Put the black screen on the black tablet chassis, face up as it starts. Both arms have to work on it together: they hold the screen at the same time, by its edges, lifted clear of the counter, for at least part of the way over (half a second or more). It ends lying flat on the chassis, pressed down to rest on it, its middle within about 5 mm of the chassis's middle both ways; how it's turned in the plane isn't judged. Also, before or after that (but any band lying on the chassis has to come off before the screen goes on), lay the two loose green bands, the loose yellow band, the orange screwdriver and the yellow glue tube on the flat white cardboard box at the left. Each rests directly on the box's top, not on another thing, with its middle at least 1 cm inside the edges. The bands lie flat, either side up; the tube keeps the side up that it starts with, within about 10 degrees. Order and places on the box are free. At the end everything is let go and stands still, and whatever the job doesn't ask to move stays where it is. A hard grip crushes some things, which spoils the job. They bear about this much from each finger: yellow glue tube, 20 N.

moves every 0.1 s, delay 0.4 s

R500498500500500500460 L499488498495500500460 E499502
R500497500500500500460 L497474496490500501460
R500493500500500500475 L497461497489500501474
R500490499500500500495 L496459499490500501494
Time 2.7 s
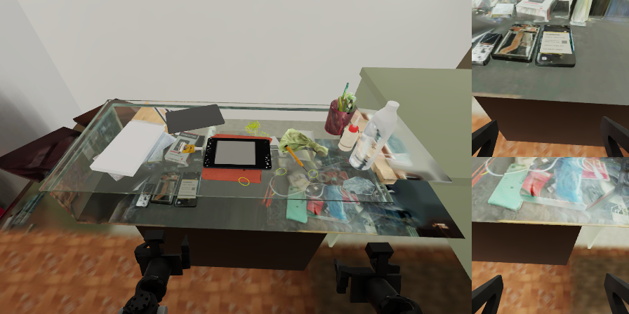C546 R573653306499560580600499501089e572637155 L452660324499540592600497502089e461644166 E500547

R500484499 L494464497489500501500e416501527
R500489499e508501502 L495475500495500501500e413496518
R501488500e509501503 L495475496490501502500e358480533
R500481499 L497468492485502502500e339468552
R500473499 L496459491481502503500e333458571
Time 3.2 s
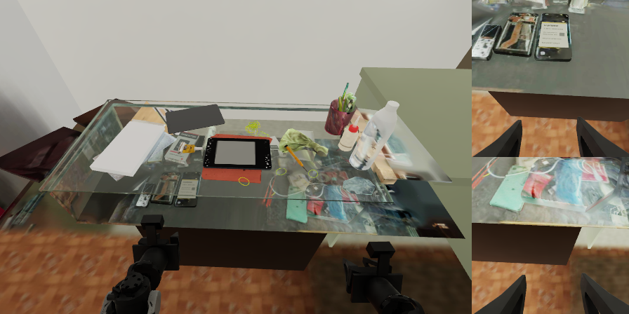C546 R573651306499560580600499502048e573637155 L452649322500557582600497502048e457646172 E500547

R500467500 L495450488479504503500e341442574
R501479500 L495458487478503505500e366437564
R500475499 L493456483478506504500e375424558
R500479499e510466496 L493467483479505505500e400428547
R501489499e512464494 L493479484479503507500e425436536
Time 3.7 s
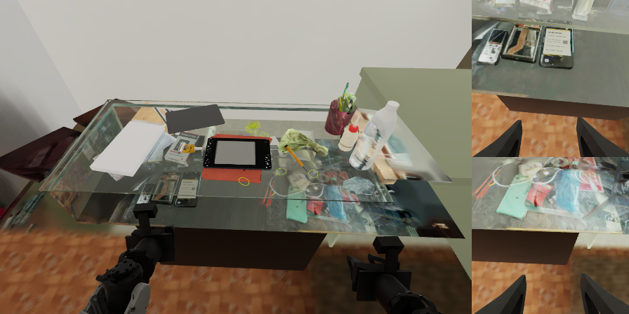C546 R573642305499560580600500501048e574637156 L451642323500561579600494504048e433644179 E500547

R500480497 L492478485482506505500e432434530
R500481497 L493484489486504504500e456444520
R499485500 L493489494491501505500e479456510
R499493500 L497491499495499504500
R500482497 L499480498496500499500
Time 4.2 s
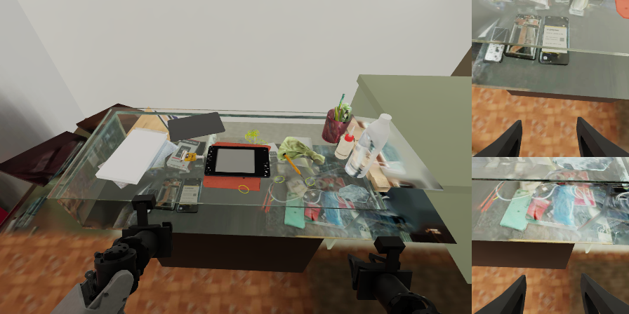C546 R575642310500559581600499501048e578635161 L453638325502572569600495503048e411636193 E500547

R500480497e509465497 L502482496495501498500
R499484499e510465497 L498485499496498502500
R499473498 L496479498496501501500
R501479496 L501483496495501499500
R500484499 L499485499497499501500
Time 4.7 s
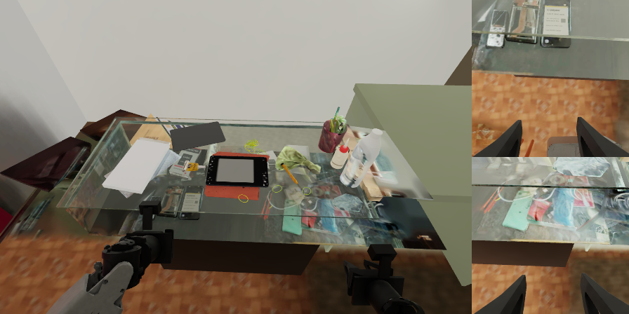C546 R574651300500560580600500500048e576635149 L451648314503581558600497499048e400633190 E500547

R500493499 L498488502498497503500
R500478497 L500481497496501499500
R500477497 L501481497496501499500
R499483500e509466499 L497484500496498503500
R511491501498495498500e528476503 L510486496499504503500
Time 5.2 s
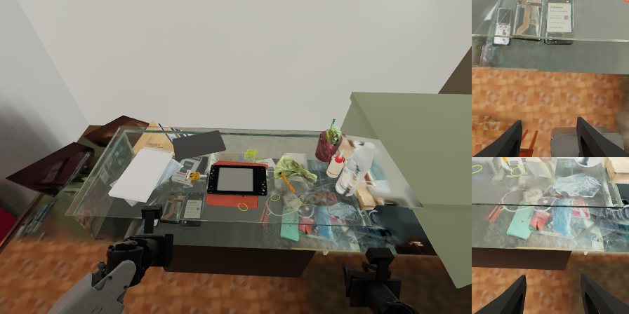C546 R574656304501559581600500499048e578635152 L449657318501585553600500499048e397632196 E500547

R524495500495491497500 L530489486498511501500
R527494502497493496500 L529491487500511500500
R523495502497493497500 L520489492502511502500e471476518
R520497500496490499500 L523489490502513502500e470475521
R521497501497493497500e541488507 L522491488501512502500e472476521
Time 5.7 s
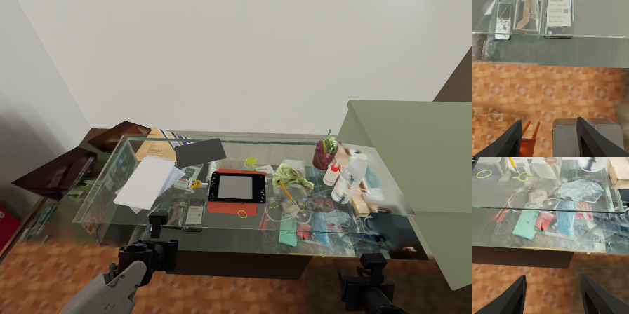C546 R577661308497560580600500503048e584633156 L455664320502588547600501495048e398632203 E500547

R526497502496493495500 L521488491502511502500
R523498500495490497500 L525489491503513502500
R523499500496493497500 L524491491502511500500e487486520
R525498501496493497500 L526492488501511500500e486484523
R524498501495491498500 L524488492503513502500
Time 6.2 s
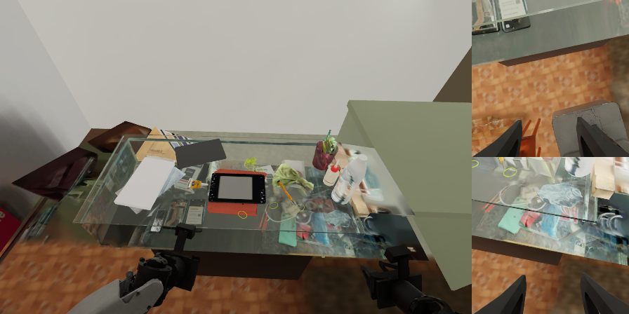C546 R589659309490564577599495516048e604630159 L468663313510588546596502473048e388624211 E500547

R522499500496493497500e538477508 L518487498504510502500
R525498501497493496500e540474509 L526489491502511499500e496492523
R525497500496490497500 L533492485500514500500e492487533
R522499500496492497500 L528490489501512500500e493487533
R525497502497493496500 L526486494503513501500e495486537
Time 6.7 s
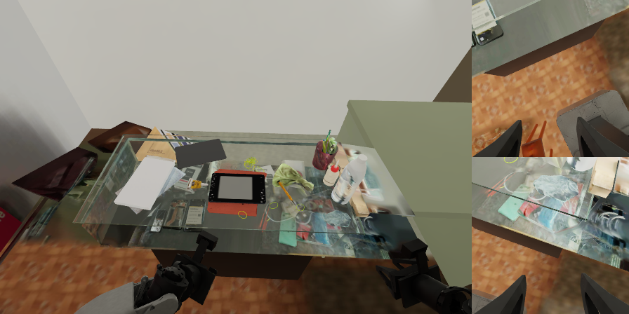C546 R600657301482569570595494530048e622622155 L480660299517588545589506454048e383619211 E500547

R524497501496491498500 L531486492504515501500
R521499500496493498500 L528488492503513501500e500488536
R526498502496493496500 L530488490502514500500e502487542
R525496502496491498500e518483511 L534487490503515500500e505485549
R522497501497493498500e510490508 L531487491502514500500e506487544
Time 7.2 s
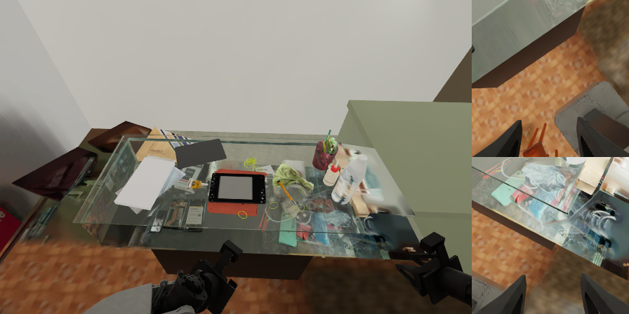C546 R611656302476573564590492543048e638611160 L493659292525588540578506438048e383616223 E500547

R525498502497494496500 L535488488502516500500e510486550
R522497502497493497500 L538487487502516500500e514486552
R522498501497493497500e510492510 L537487488502516500500e516486552
R517497502498496497500e499503506 L528488491502512500500e512485544
R511498502499498499500 L525489493502511500500e512486539
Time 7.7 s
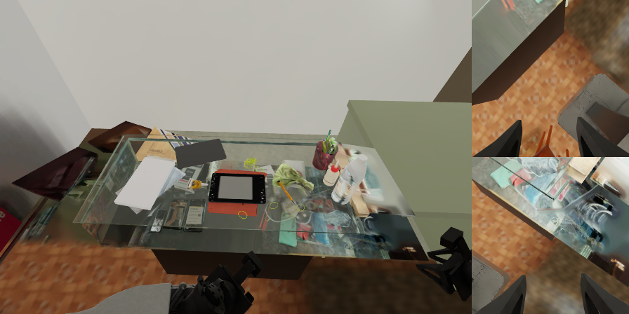C546 R623655302471578556584493554048e648603164 L503658287530588536565509425048e383612237 E500547

R509498501499497500500 L522489495502509500500e512487534
R512498501498497499500 L519489497502507499500
R512497502498497498500e498506505 L515490499502505499500
R509498502499497498500e493511504 L510494496501504499500e506489519
R508496504 L509496495500503499500e505485520
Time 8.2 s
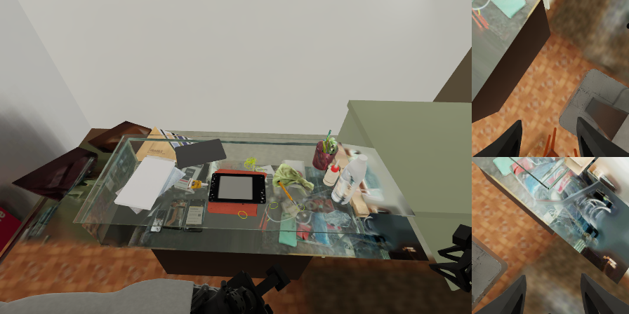C546 R630654303468580550578493562048e651601167 L514656282534589531551510414048e387608253 E500547

R506497502500499500500 L509493500501503499500
R506499500499498500500 L509491503502503499500
R508499500499498499500e496506504 L509494498501503499500
R506498501e495507503 L506496497e504494509
R503497503 L503497499e502493507
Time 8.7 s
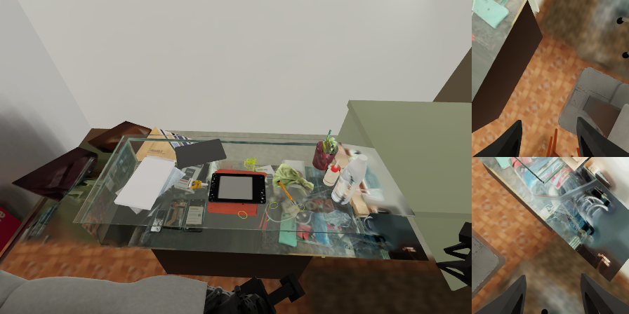C546 R634653303467582547575492565048e650603169 L519656279537589527544510410048e391605263 E500547

R500498501 L502495501
L502495501
L502497500
L502497500
L501497499
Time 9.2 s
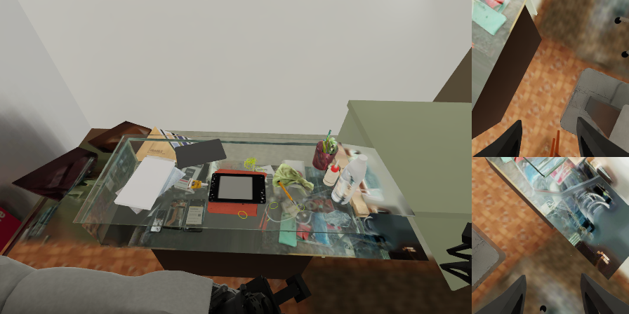C546 R636654303467583545573493568048e650604170 L522654278538589527541510409048e393603267 E500547

L501498499
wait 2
B505500500
B510500500
B515500500
B518500500
B520500500
B520500500
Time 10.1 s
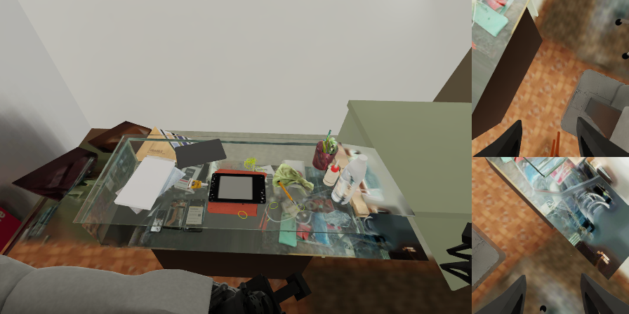C546 R636654303467583545573493568048e650604171 L522654279538588527541510409048e393602267 E500547

B520500500
B520500500
B520500500
B521500500
B521500500
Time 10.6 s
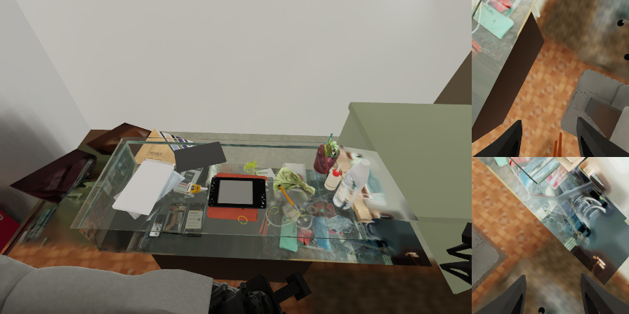C547 R636655307467583545573493568048e650606174 L521656283538588528541510410048e393604270 E500547

B521500500
B521500500
B520500500
B520500500
B520500500
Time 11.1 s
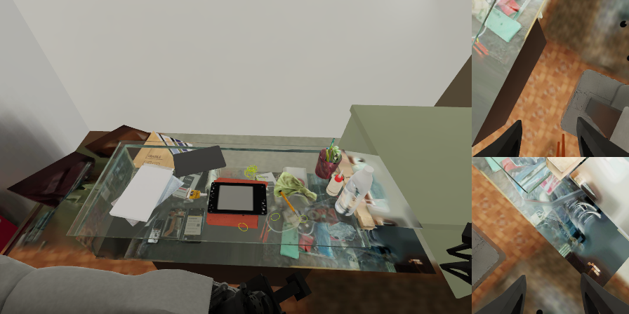C547 R633657304467583545573493568048e648607171 L519657280538588528542510410048e390605267 E500547

B520500500
B520500500
B520500500
B520500500
B521500500
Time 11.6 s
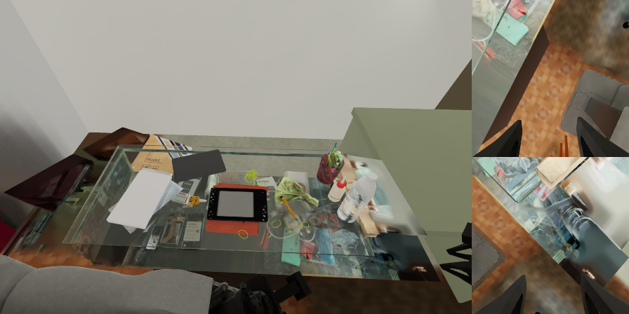C547 R635656306467583545573493567048e649607173 L521656283538588527541511409048e392605271 E500547

B521500500
B521500500
B520500500
B520500500
B520500500
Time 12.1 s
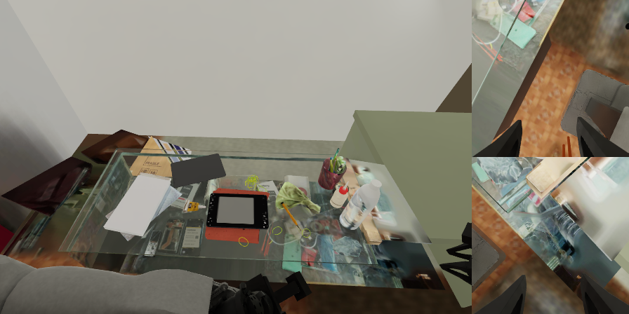C546 R637658309466583544572493569048e653608176 L523658282537588528543510410048e394607267 E500547

B520500500
B520500500
B520500500
B521500500
B521500500
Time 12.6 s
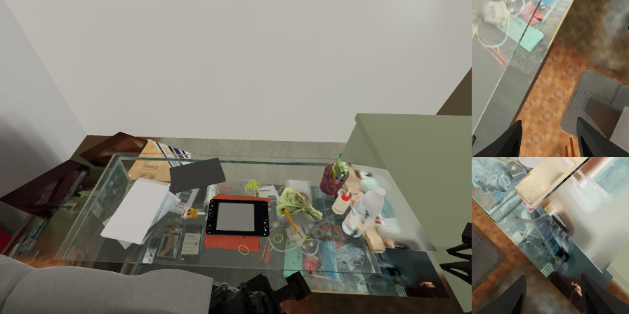C547 R636657309467583545573493568048e651608176 L522658284538588528542510410048e393606271 E500547

B521500500
B520500500
B520500500
B520500500
B520500500
